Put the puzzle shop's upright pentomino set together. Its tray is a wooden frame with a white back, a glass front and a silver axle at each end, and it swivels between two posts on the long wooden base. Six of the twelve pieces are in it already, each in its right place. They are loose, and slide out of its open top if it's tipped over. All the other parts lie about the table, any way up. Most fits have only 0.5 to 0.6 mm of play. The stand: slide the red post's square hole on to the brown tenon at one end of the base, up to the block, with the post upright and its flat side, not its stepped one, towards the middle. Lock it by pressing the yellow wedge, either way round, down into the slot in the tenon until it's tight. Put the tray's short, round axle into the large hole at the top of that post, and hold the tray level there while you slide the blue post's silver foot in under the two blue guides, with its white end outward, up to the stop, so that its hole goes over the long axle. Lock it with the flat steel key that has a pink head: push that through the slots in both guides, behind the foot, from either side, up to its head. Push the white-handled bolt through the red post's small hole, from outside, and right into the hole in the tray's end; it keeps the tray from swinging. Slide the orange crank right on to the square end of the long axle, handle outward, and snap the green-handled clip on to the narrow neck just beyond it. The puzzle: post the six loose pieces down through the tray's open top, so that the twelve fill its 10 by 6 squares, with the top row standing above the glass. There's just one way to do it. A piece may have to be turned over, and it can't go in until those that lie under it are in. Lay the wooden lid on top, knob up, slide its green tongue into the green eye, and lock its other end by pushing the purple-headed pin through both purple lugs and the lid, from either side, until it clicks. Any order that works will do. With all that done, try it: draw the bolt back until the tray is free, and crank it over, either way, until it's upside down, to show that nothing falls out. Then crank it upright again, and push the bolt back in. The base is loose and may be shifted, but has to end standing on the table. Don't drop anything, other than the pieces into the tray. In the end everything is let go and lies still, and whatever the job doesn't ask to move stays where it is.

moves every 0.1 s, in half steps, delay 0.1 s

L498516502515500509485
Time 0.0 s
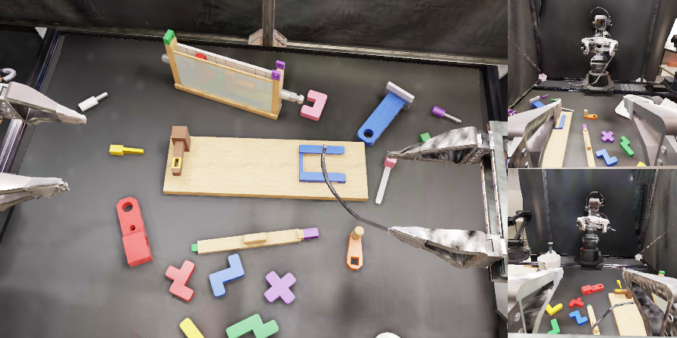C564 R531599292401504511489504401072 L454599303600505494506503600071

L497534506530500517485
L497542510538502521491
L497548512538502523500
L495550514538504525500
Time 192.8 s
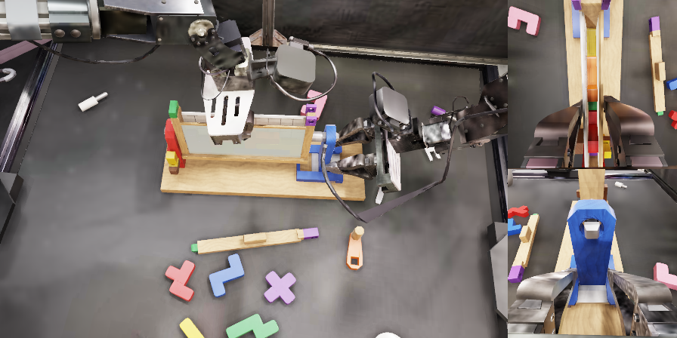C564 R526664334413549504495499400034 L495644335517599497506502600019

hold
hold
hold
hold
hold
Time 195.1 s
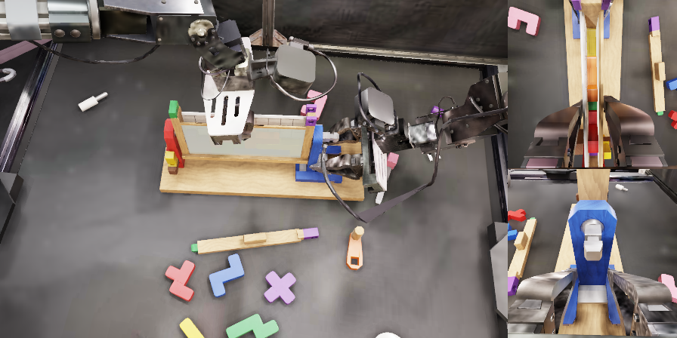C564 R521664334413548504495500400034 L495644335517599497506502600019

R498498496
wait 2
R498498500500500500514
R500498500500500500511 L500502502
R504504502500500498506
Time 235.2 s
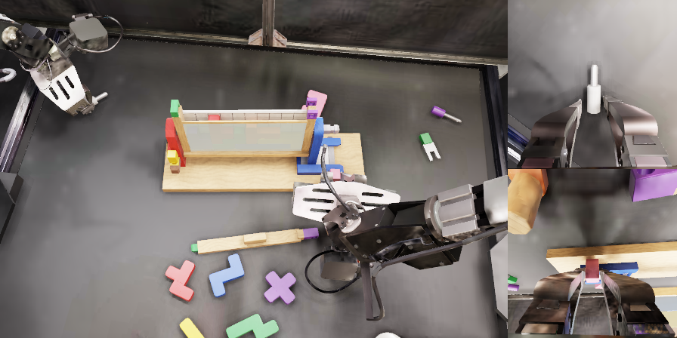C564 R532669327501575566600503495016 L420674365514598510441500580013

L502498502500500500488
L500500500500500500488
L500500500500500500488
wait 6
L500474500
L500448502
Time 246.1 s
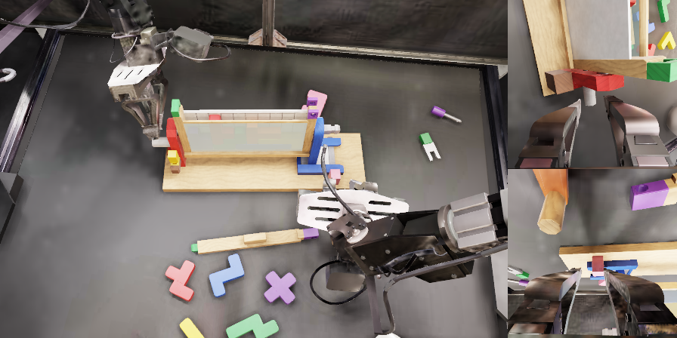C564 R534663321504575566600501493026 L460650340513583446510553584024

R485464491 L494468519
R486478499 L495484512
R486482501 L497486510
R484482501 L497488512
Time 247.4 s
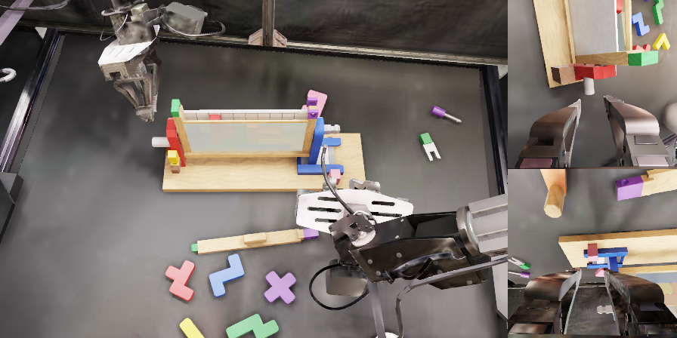C564 R532658320501575566600503494026 L459646342515584447510552585024

L516426448515486491515
L519430424517484488509
L522454410515488489500
L520476412513486491500
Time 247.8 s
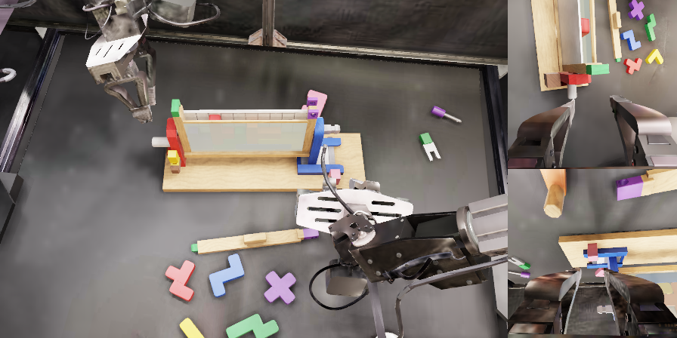C564 R532658320501575566600503494026 L462635335524587457504544590039

L511490443508492495500
L511500441510492495500
L512506435512486495500
L519504416515486493500
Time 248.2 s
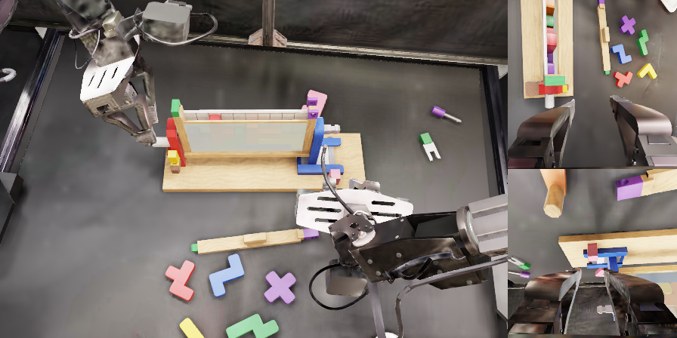C564 R532658320501575566600503494026 L466630323534588467496536593039

L513506437510494495500
L513510441512494495500
L515514438514486495500
L519512418515486493500
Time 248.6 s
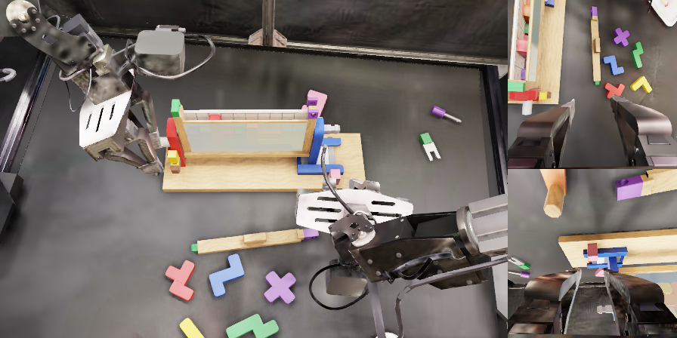C564 R532658320501575566600503494026 L469629314540588475491531595039

L513512437512496495500
L511516443514494495500
L515520442516486495500
L519520422517488492500
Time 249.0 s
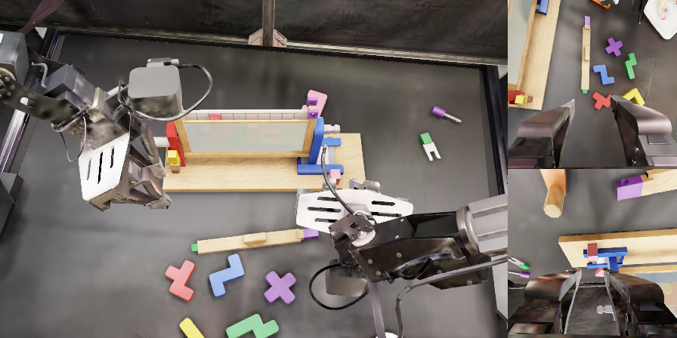C564 R532658320501575566600503494026 L472629301547587487482524595039

L513518439516498497500
L513526447516496497500
L517532444518488496500
L521532424520488494500
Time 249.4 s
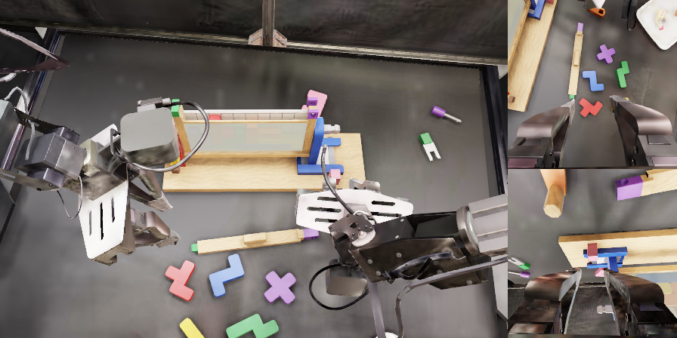C564 R532658320501575566600503494026 L474629292550586495476520595039

L517524440518498496500
L519526446518498494500
L523534446519490492500
L524542426521490492500
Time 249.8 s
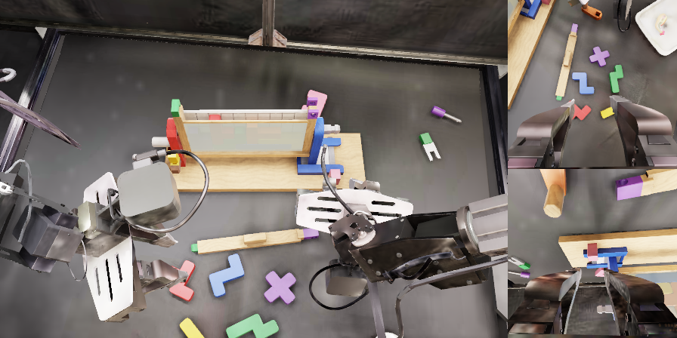C564 R532658320501575566600503494026 L478634281554584507467513594039

L517530442518498494500
L516542456516498495500
L517558464516492495500
L516574452518492494500
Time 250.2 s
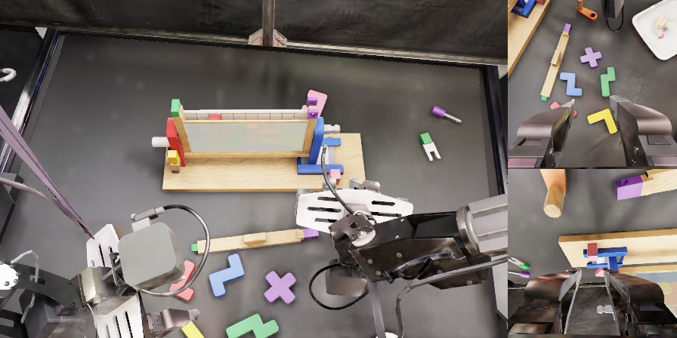C564 R532658320501575566600503494026 L480638273556581515463508592039

L509552461514500497500
L508558471512502499500
L510568479512498497500
L510578477512498497500
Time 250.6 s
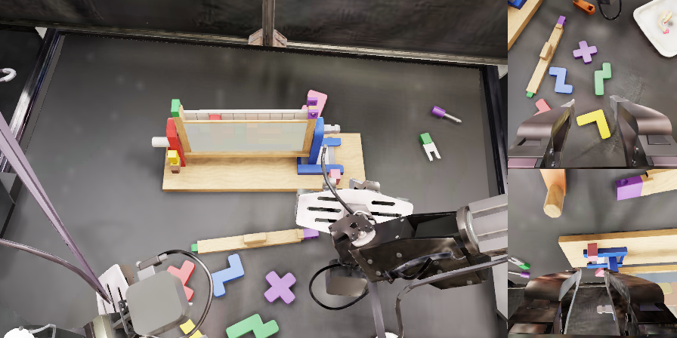C564 R532658320501575566600503494026 L482649267557579523457504590039

L504562478510502499500
L509552485508504499500
L516546495506502499500
L518544498506502499500
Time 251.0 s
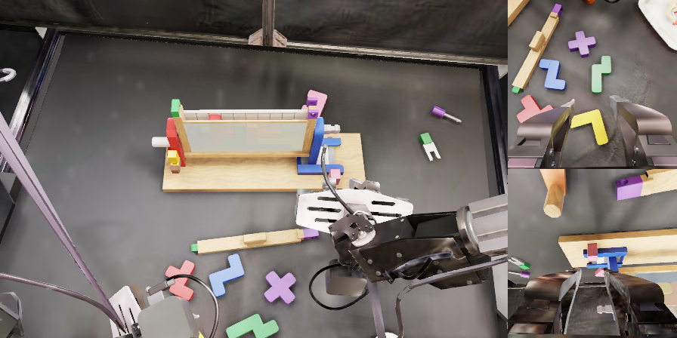C564 R532658320501575566600503494026 L483658264558578526457502590039

L514538501506502499500
L512532503
L512526505
L510526505
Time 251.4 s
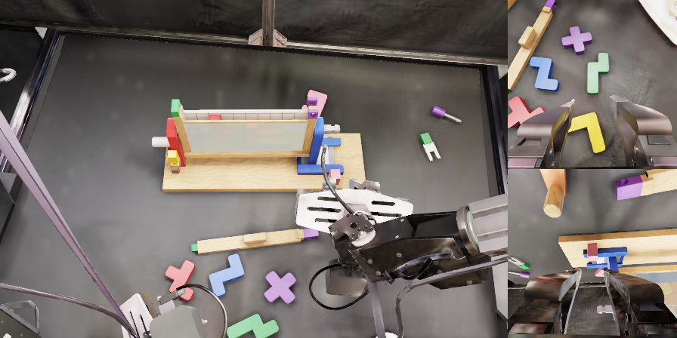C564 R532658320501575566600503494026 L485662263558577526457502590039

L510524505
L508526505
L509522507
L506518505
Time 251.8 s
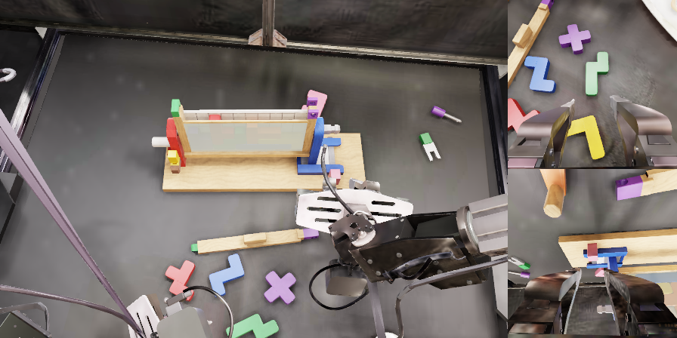C564 R532658320501575566600503494026 L486665263558577526457502590039

L505514506
L505510506
L503510506
L503508506
L503510506
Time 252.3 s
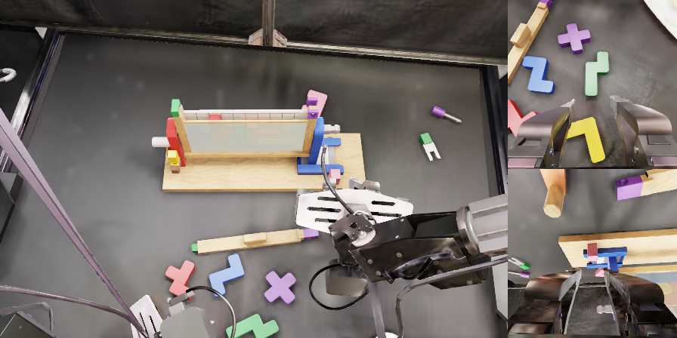C564 R532658320501575566600503494026 L487666264558577526457502590039

L500508504
L500504502
hold
hold
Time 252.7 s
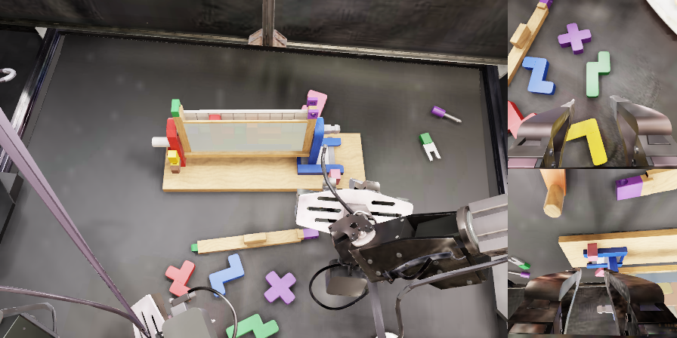C564 R532658320501575566600503494026 L487667264558577527458500591039

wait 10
L506510501
L513518507502500500500
L517520509
L512512505
L510510503
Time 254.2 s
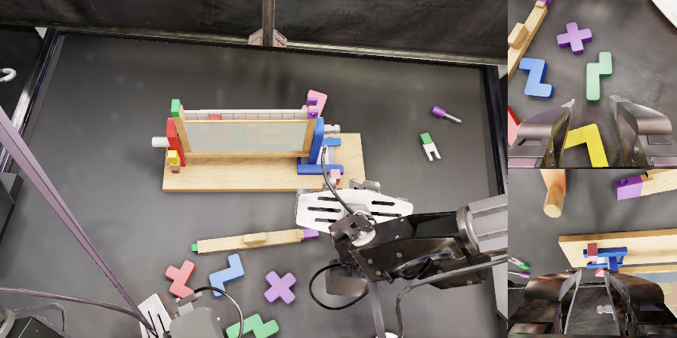C564 R532658320501575566600503494026 L489670265558576528457499591039

L510512503
L510512503
L512512505
L512512505
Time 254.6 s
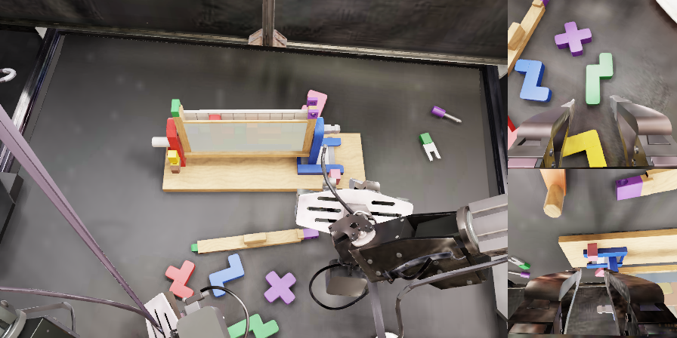C564 R532658320501575566600503494026 L490671266558576528458499591039

L508510503
L506504501
hold
hold
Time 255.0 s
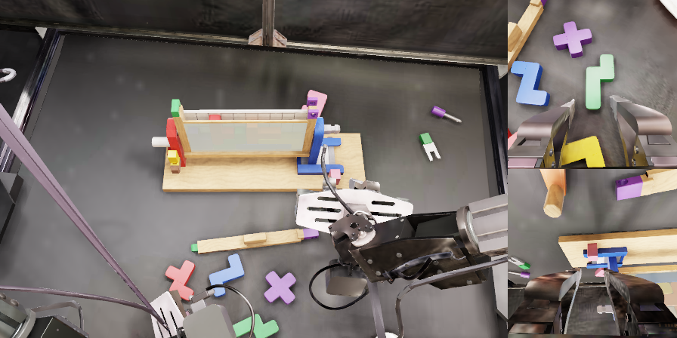C564 R532658320501575566600503494026 L491673266558576528457499591039

hold
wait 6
L498502500500500500461
L500500502500500500461
L498500500500500500475
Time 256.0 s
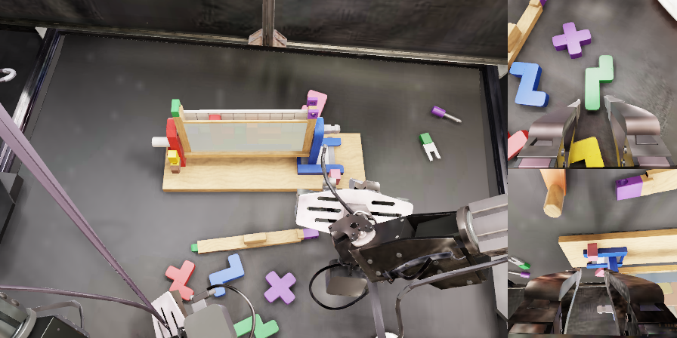C564 R532658320501575566600503494026 L492673266558576528458500591014

L498502502500500500486
L498500500500500500486
L498502500500498500486
hold
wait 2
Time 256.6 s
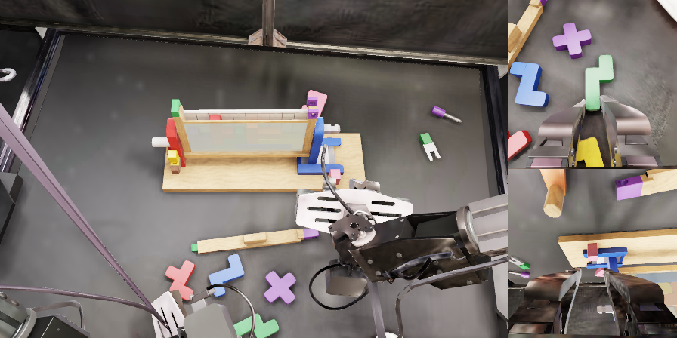C564 R532658320501575566600503494026 L492673266558576528457500590014

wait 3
L500476500
L498452498
L500428498
L506412497
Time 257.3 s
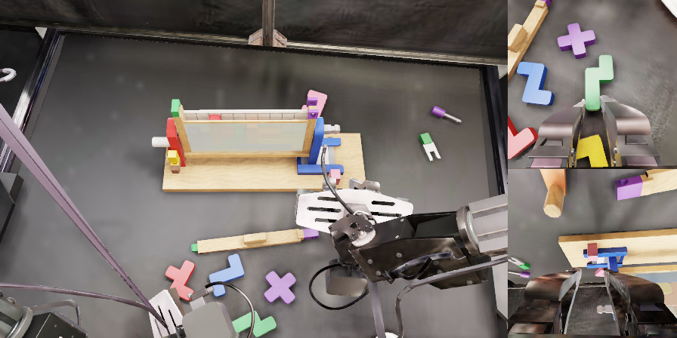C564 R532658320501575566600503494026 L491670267557577529456498590014

L508434495
L508460495
L507476493
L507480493
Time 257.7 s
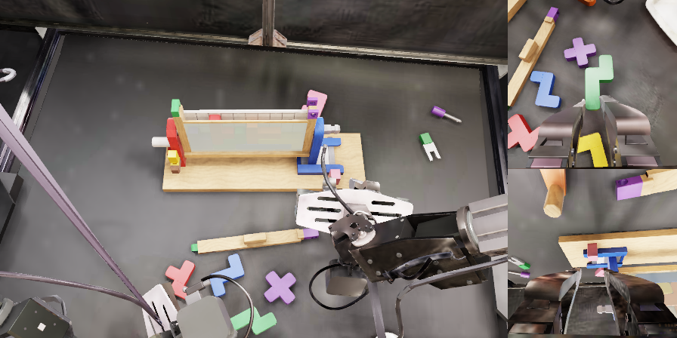C564 R532658320501575566600503494026 L491663267557577529456498590014

L507480493
L507482493
L506484495
L504488498
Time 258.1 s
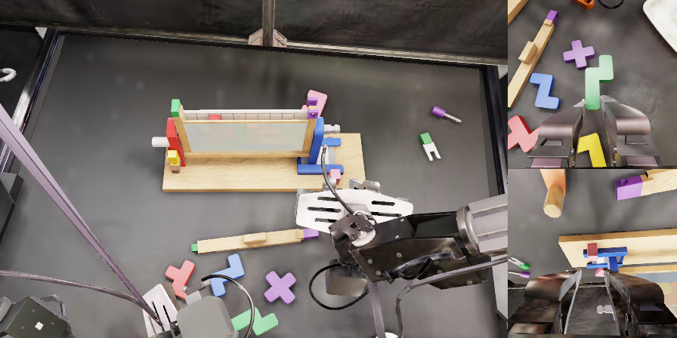C564 R532658320501575566600503494026 L491661267558577528456499590014

L502496498
hold
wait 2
L498488518489494507490
L491478537475486516490
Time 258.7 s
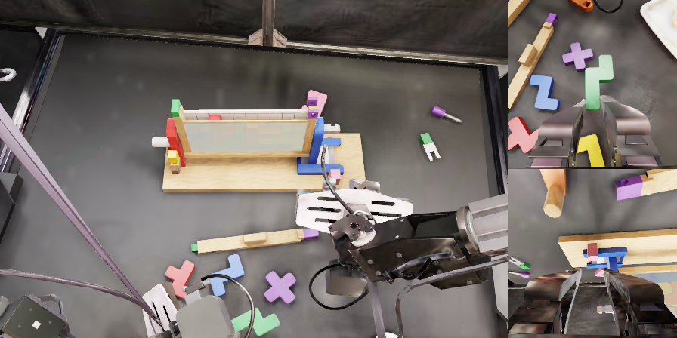C564 R532658320501575566600503494026 L491660267557577528457500590014

L491468557466478521490
L488468567464474521490
L488464565462474521490
L485464564462474521490
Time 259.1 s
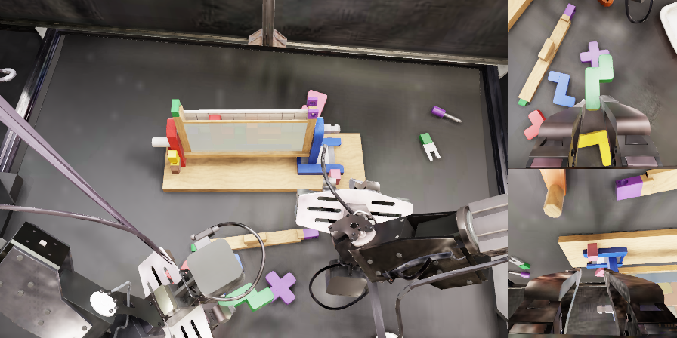C564 R532658320501575566600503494026 L489655275545587518448510585014

L486462565462474521490
L486460565462474523490
L486460565462476523490
L486460565462476523490
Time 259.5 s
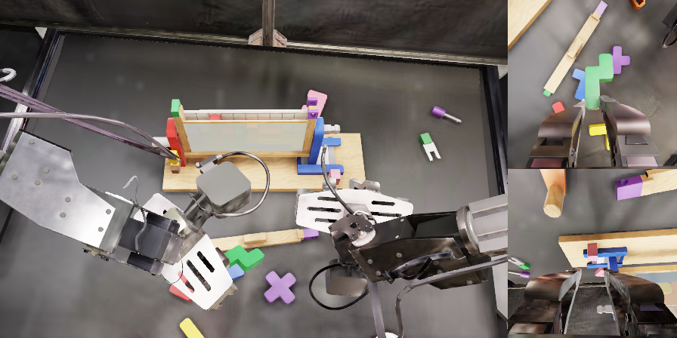C564 R532658320501575566600503494026 L486647288529596502433519572014

L486458567462474521490
L486458565464474521490
L486458567464476523490
L486456565464476523490
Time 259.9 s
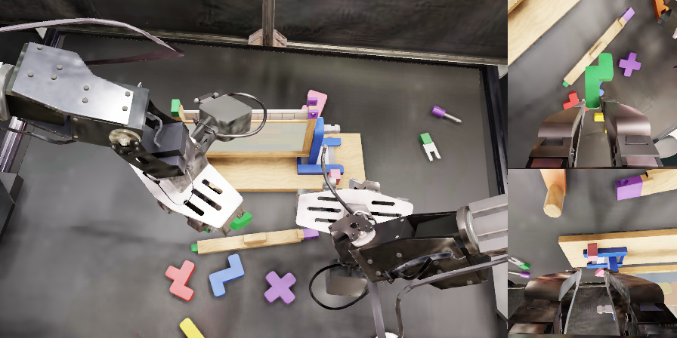C564 R532658320501575566600503494026 L483640298519597486423523559014

L486460565462476523490
L488466567462476525490
L488468565462478525490
L488466565462478523490
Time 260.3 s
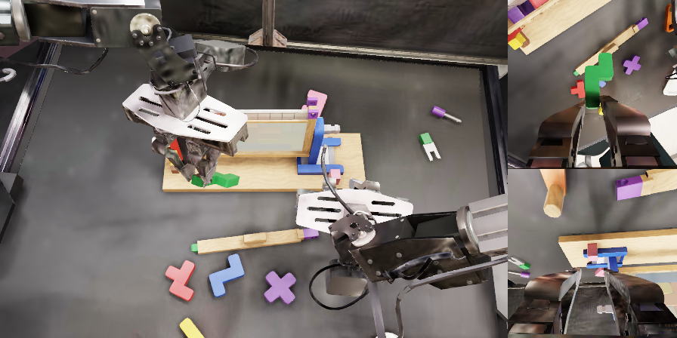C564 R532658320501575566600503494026 L481631310510594468413523543014

L487468563462478523490
L490464565462478523490
L489466563462478525490
L489466561462478525490
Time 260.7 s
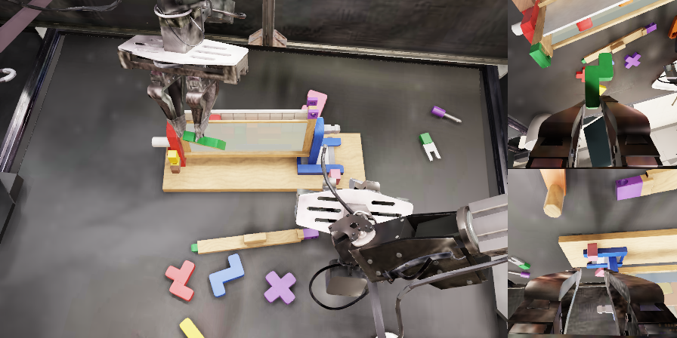C564 R532658320501575566600503494026 L478622324502585448405518525014

L489468559460478526490
L489466555460476526490
L494484543470482519490
L498500526479488512490
